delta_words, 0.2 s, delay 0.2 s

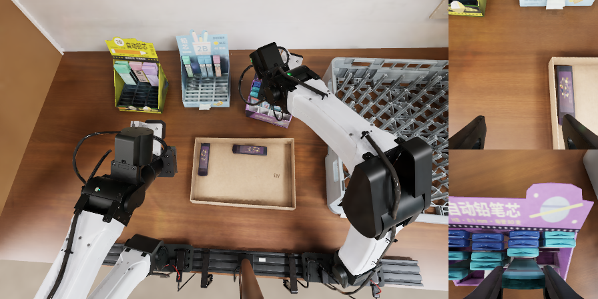R 120 593 414, 20 80 57, 93 2 -36, 30. L -202 576 229, 2 77 64, 100 1 -3, 53. Camera 750, -7 93 37, 100 7 0

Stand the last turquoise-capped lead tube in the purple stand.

R right 1 down 7 tipnear 1 tipright 1 close 10 L right 0 open 1
